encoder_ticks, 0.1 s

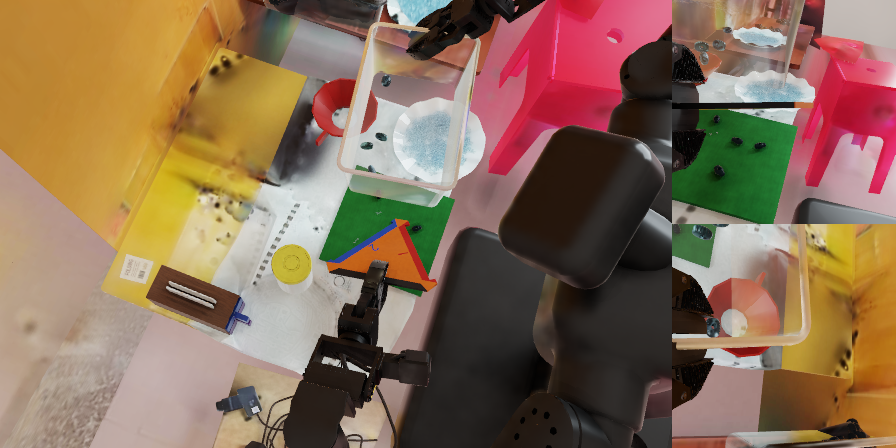R joints 112 -63 -88 -131 -93 21 -1, 339 -411 220, 61 23 -76, 16 -97 -16, 6. L joints -39 62 -70 -113 -33 -35 -19, 268 10 169, -4 -86 -51, -22 50 -84, 4. Camera 252 300 1317, 10 -29 -95, -95 -32 0
3324,1326,1050,561,985,2287,2035,6,1609,2752,1251,761,1668,1647,1831,4

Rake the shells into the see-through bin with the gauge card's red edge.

3307,1255,1018,603,945,2317,1993,0,1606,2744,1250,761,1740,1681,1790,0
